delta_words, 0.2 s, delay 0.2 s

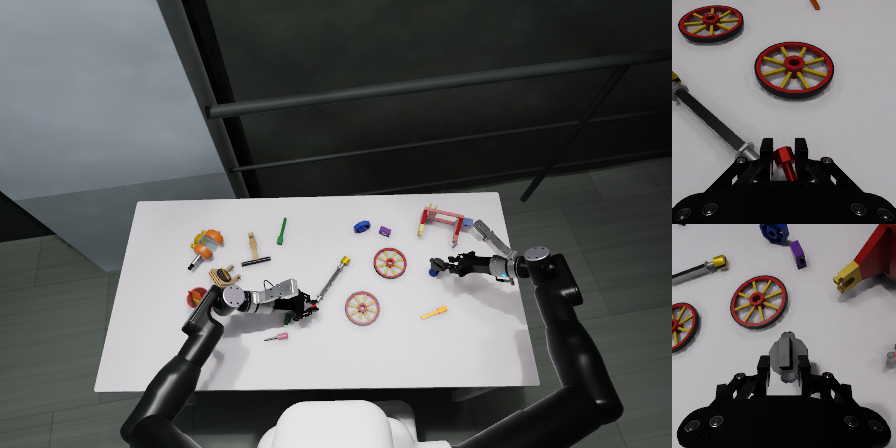R 330 1161 474, -66 67 34, 64 26 72, 22. L -68 1224 366, 83 54 10, 13 -1 -99, 16. Camera 1277, 0 89 46, 100 0 0

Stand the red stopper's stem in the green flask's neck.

R right 2 up 2 tipaway 0 open 1 L right 34 near 27 tipaway 1 cw 11 close 16
